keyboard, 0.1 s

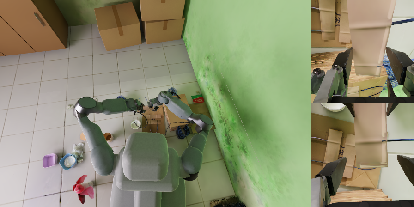R -8 1314 533, -32 94 11, -27 -20 94, 73. L -76 1323 518, 30 92 26, -27 -18 95, 47. Camera 1550, 2 92 40, 100 -2 0

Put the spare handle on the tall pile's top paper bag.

R> a2 f2 w1 L> d1 s1 x10
